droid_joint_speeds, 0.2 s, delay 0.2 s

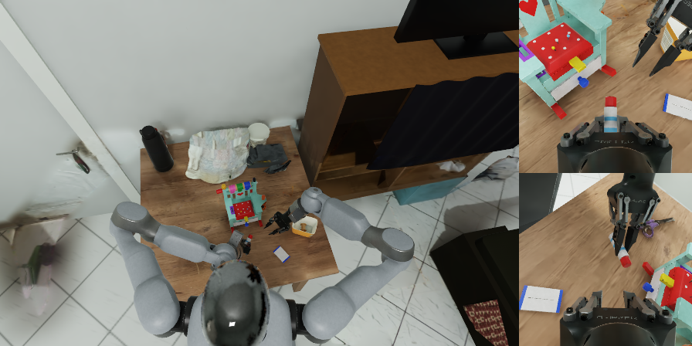R joints 13 39 -72 95 18 20 -55, 397 -83 101, -17 60 -78, 68 65 35, 32. L joints -15 -53 89 -131 -118 0 -64, 351 7 80, 48 -26 -84, -46 -89 2, 20. Camera -81 -37 1403, 52 0 -86, 3 -100 2

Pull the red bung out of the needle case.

[0.06, 0.04, -0.02, 0.03, -0.11, 0.06, -0.09, 0.69, -0.03, -0.05, 0.02, 0.02, 0.06, 0.12, 0.13, 1.00]
